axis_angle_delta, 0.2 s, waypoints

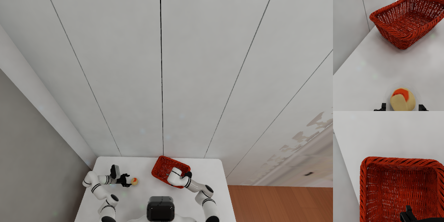R 347 -86 131, 26 -4 -96, -91 33 -26, 62. L 355 270 84, 26 -53 -81, -93 -35 -7, 62. Camera -59 -17 1320, 69 -1 -73, -1 -100 1

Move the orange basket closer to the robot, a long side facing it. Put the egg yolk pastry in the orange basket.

right position: -0.8 1.7 -0.6; rotation: 0.60 0.77 -0.21 5.3
left position: 0.0 -0.3 -0.3; rotation: 0.52 0.67 -0.53 3.6
